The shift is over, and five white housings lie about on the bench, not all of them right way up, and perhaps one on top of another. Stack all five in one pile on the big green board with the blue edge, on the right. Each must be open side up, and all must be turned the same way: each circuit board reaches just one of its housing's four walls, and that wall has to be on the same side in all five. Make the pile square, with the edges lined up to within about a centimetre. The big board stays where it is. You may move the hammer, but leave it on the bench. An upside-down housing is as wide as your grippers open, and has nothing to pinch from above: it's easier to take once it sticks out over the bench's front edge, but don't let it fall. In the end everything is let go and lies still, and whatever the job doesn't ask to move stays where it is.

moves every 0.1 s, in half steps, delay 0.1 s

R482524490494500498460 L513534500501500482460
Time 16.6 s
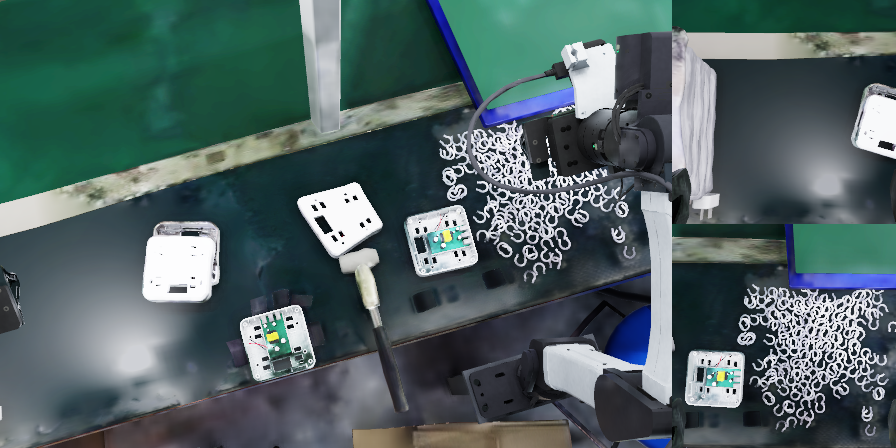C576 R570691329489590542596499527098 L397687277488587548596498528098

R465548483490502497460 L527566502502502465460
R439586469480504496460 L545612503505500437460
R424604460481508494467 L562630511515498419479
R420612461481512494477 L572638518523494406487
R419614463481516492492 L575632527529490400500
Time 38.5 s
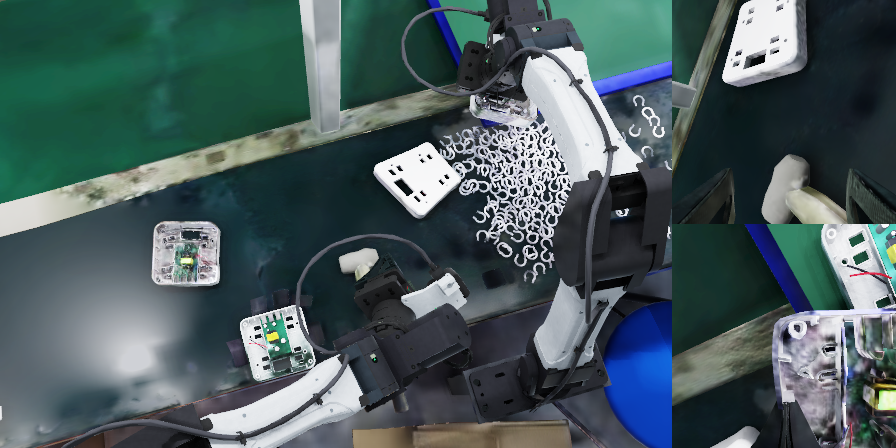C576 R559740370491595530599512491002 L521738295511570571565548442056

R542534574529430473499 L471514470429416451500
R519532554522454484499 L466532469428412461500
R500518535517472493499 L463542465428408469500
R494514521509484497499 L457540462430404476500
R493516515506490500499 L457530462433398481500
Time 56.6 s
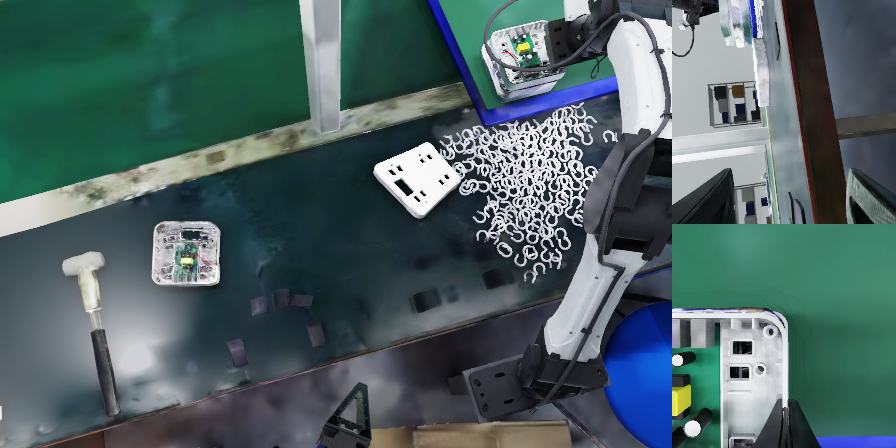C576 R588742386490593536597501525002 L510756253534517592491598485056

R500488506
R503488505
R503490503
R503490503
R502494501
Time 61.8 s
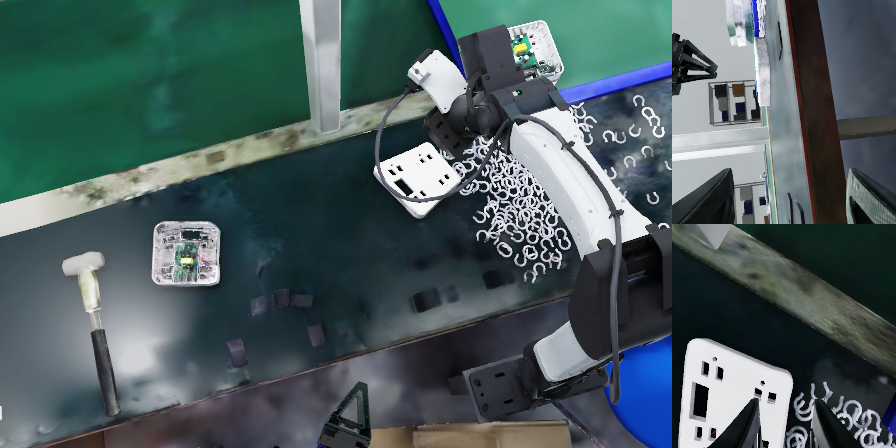C576 R534735349468590530567500574026 L510756254534517592493599485056

R347512432503468509500
R347512434503468509500
R347518440501470509500
R344528448500470506500
R340528457501470504500
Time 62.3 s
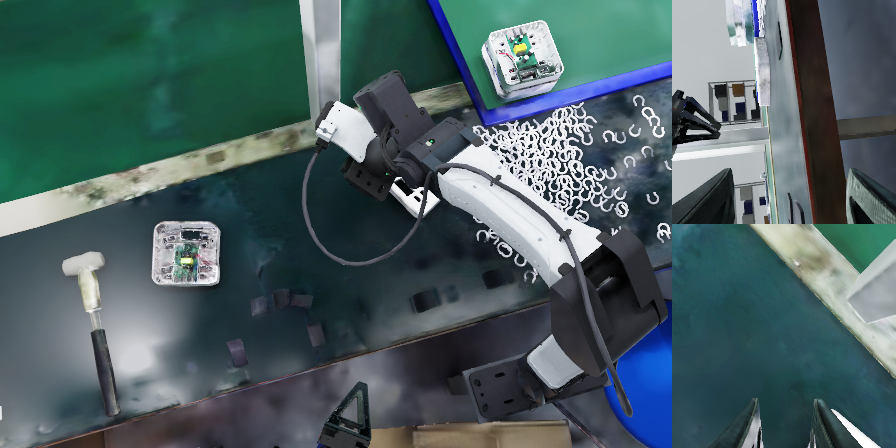C576 R499738332455587520541500591026 L510756254534517592493599485056

R334524461502470507500
R333520463502470507500
R333522463500468506500
R334526461498468506500
R336530456497466503500
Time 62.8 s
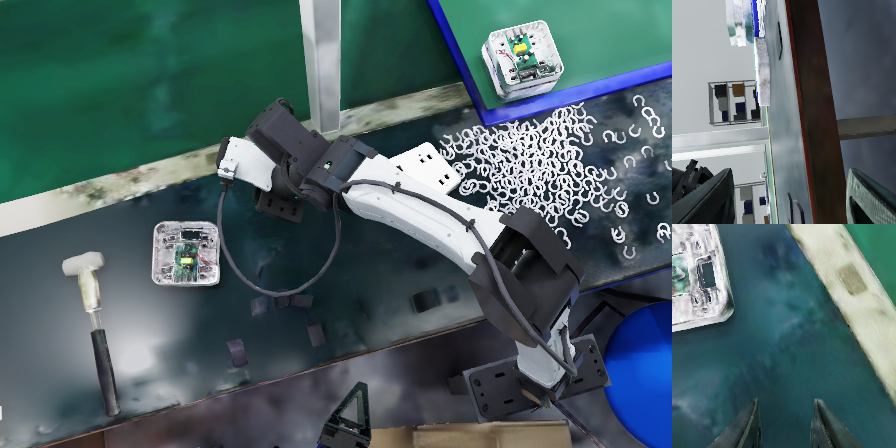C576 R464740325447584512519498598026 L510756254534517592493599485056

R364534454494470500500
R391536454493476496500
R445536466492486493500
R481532480492494491500
R504532487492496491500
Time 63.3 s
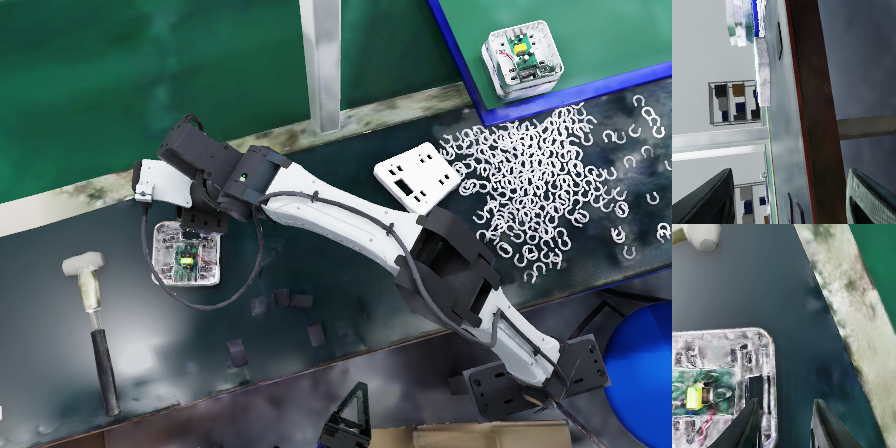C576 R442741318444583505505498600026 L510756254534517592493599485056

R503528490494498494500
R500526494494498494500
R500526494494498494500
R499524496495498496500
R501520496
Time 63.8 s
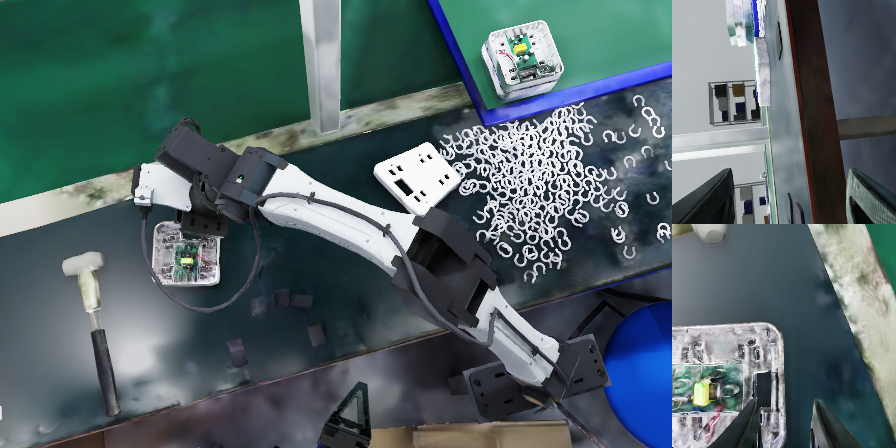C576 R443744318446584503504500600026 L510756254534517592493599485056

R501512496
R501506498
R501506498
R502506501
R502506501
R502506501
R502506501
R500504500
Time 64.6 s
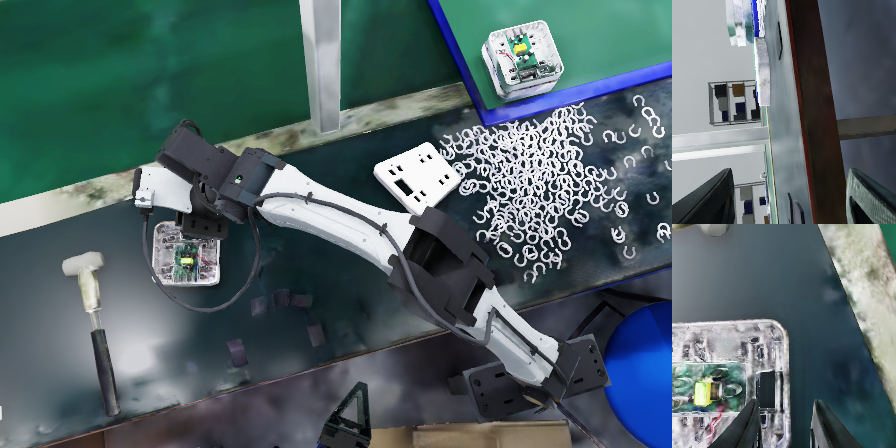C576 R443745317446584501504501600026 L510756254534517592493599485056

hold
hold
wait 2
R497514501
R499530502500498500500
R499552502
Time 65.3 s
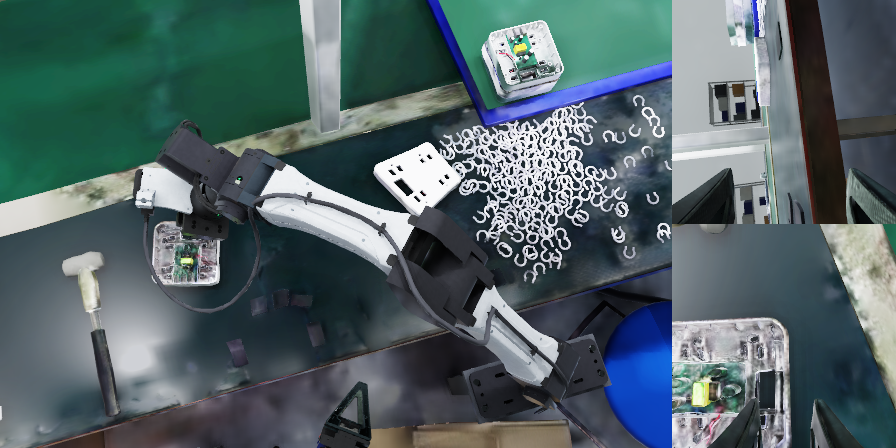C576 R443746317446584501504501600026 L510756254534517592493599485056

R497566501500496500500
R495560503
R494544505
R491522508
R489508507503500505500
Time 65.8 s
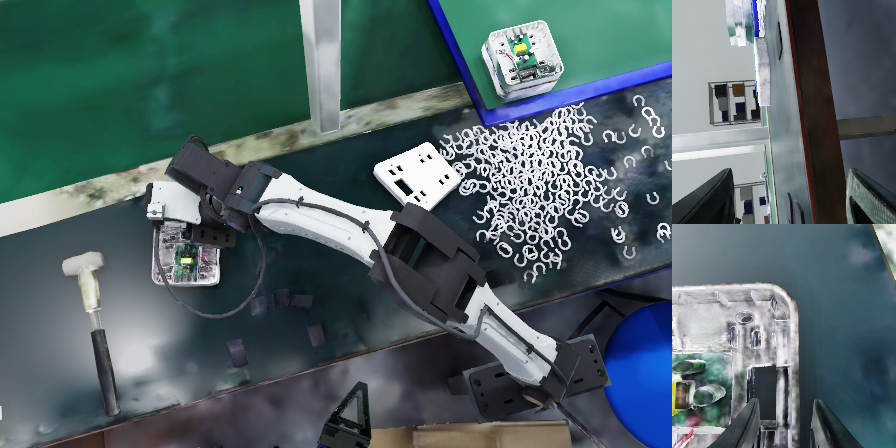C576 R444759317448586499502502600026 L510756254534517592493599485056

R491502508
R496500505
R499500504
hold
hold
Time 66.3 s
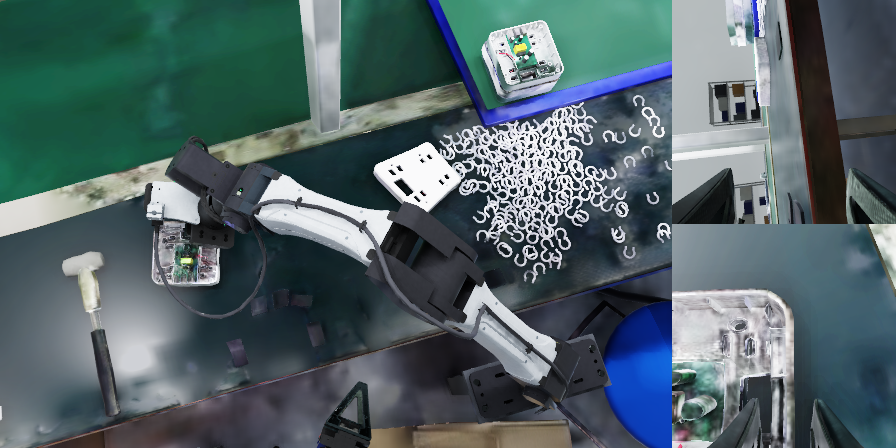C576 R443759317447585500502501600026 L510756254534517592493599485056

hold
R501500503500500500474
R501500503500500500474
R501500503500500500491
hold
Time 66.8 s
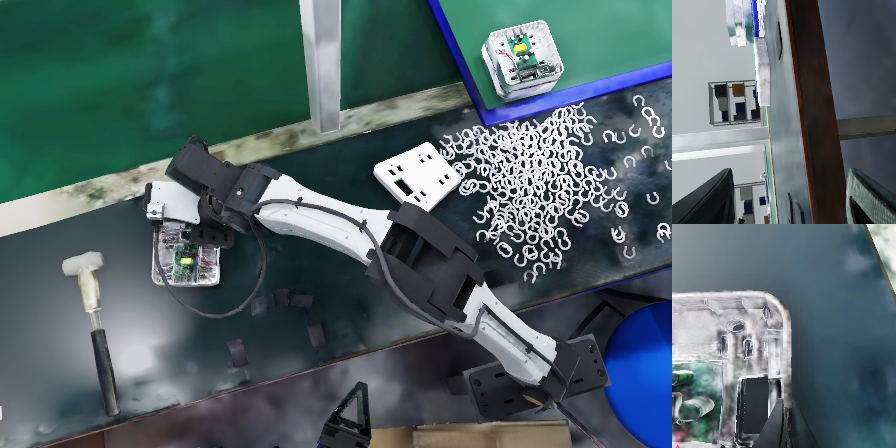C576 R443759317447585500502501600002 L510756254534517592493599485056

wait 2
R500466500
R503436499
R544406507497516497500
R582382519495534494500
R625378528491562489500
R643378538489586488500
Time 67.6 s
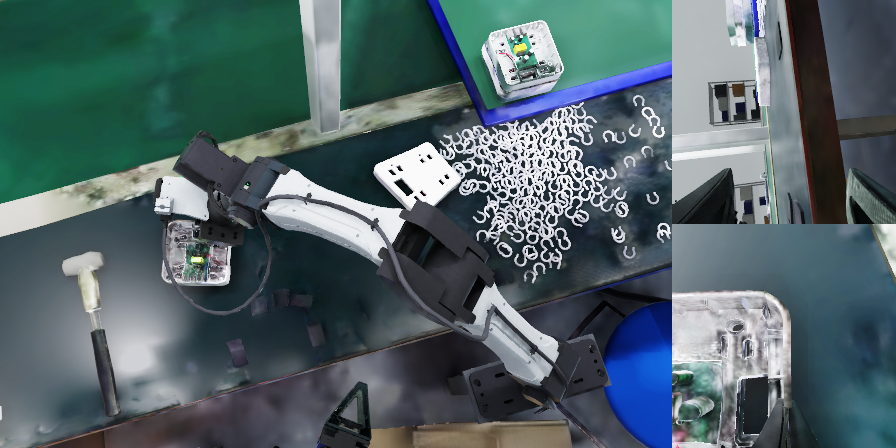C576 R454753318453588502513505599002 L510756254534517592493599485056

R655400541490602486500
R664428538488610484500
R674448541489614482500
R676452546490616484499
R676446554494616486499
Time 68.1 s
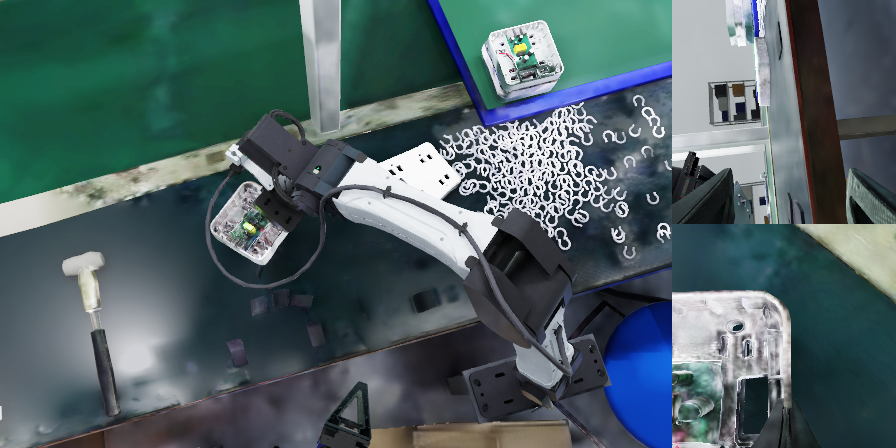C576 R482743324469594516564508576002 L510756254534517592493599485056

R675444556498616487499
R675444558502616486499
R677448557504614487499
R677450559507612485499
R677450563509612484499
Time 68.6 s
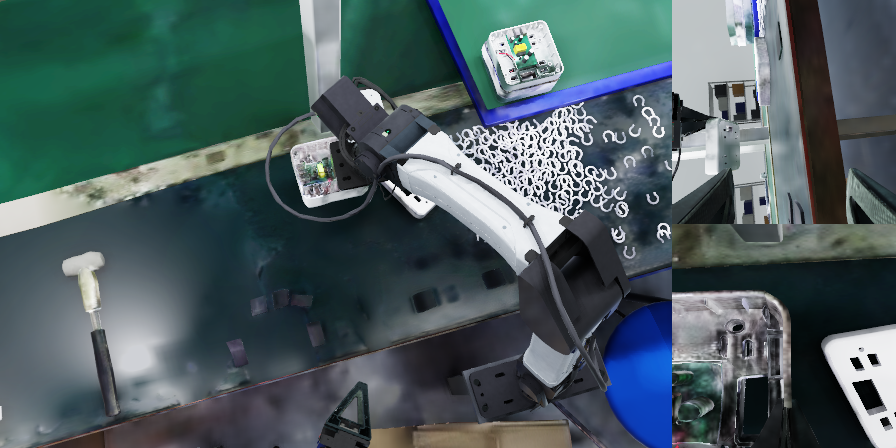C576 R517738337496597526600502509002 L510756254534517592493599485056

R674446566514610483499
R667440575518608483499
R661440583521606479499
R660452585518604476499
R661466581518604474499
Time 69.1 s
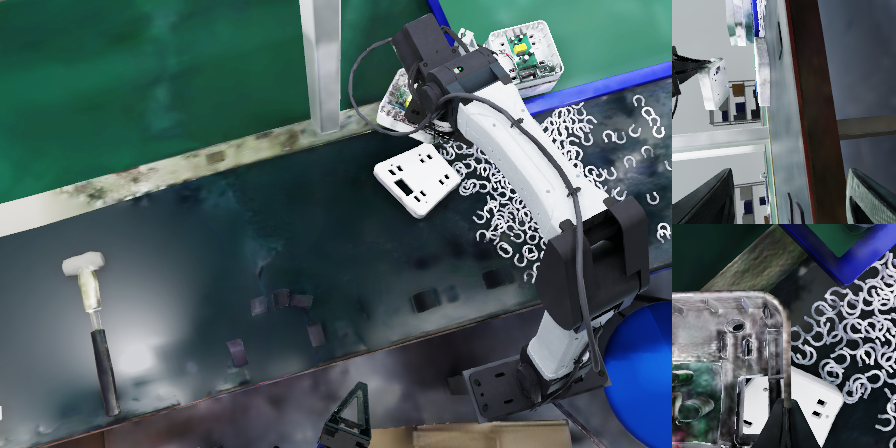C576 R548732353521594525583497444002 L510756254534517592493599485056

R662468577520604470499
R655480569523604467499
R644488563525604466499
R601502531518576470499
R565506505512548474499
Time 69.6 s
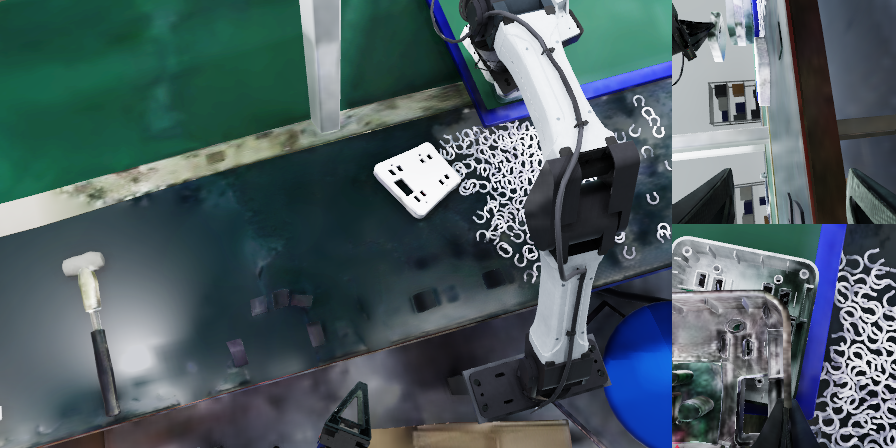C576 R573735371544589514533499406002 L510756254534517592493599485056

R536492486506524481499
R519476487505512483499
R516474490505506485500
R514474490503504484499
R514474490502502486499
